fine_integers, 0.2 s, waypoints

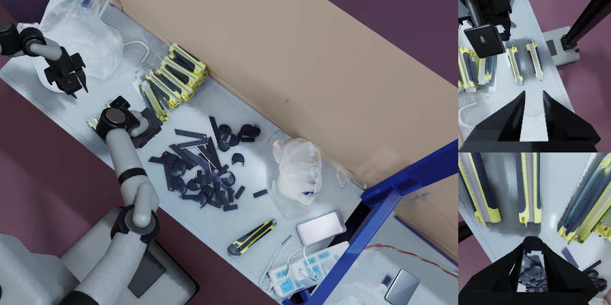R 420 156 41, 0 0 -100, 100 -1 0, 35. L 371 351 130, -13 -48 -87, -97 26 0, 31. Camera 318 -282 1368, 17 17 -97, 71 -71 0
42032,15589,4096,-22318,-22076,25,3450,37073,35094,12996,16458,-21354,4326,3068

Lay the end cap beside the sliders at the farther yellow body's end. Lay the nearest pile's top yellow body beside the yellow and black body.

41794,15926,3780,-22289,-22141,7,0,37058,35074,12973,16457,-21355,4322,2910
